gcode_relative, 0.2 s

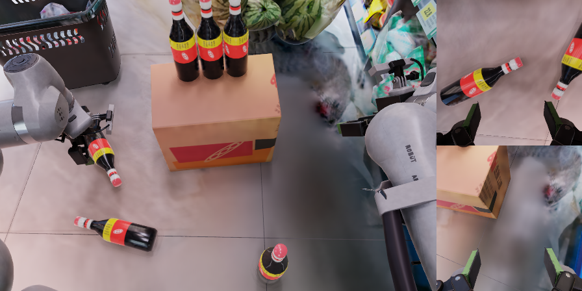R 437 -270 387, 55 27 -79, 36 -93 -6, 88. L 462 420 215, 1 -3 -100, -99 -15 0, 88. Camera 3 4 987, 52 6 -85, 3 -100 -5

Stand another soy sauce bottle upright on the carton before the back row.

T1 G91 G1 X-32.0 Y-27.7 Z0.0 A-0.8 B3.0 C-7.7 S87.6
T2 G91 G1 X12.3 Y6.6 Z-17.1 A3.8 B0.2 C-9.1 S87.6
